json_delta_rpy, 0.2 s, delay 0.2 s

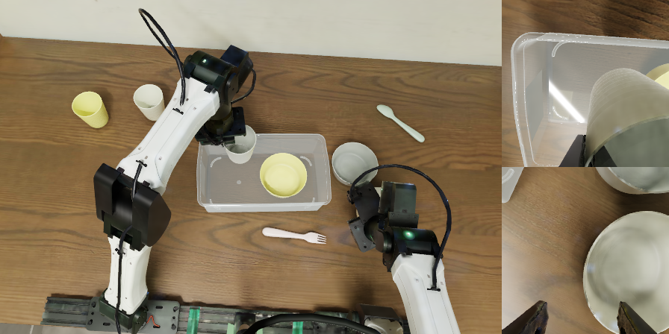R 233 -260 91, 37 -1 -93, 45 -87 19, 46. L 373 76 170, -1 -4 -100, 18 -98 3, 5. Camera 23 6 907, 37 1 -93, 6 -100 2

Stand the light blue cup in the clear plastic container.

{"left": {"position": {"x": -0.5, "y": -0.7, "z": 0.0}, "rotation": {"roll": 0.1, "pitch": 0.0, "yaw": -0.1}, "grip": 0.00}}
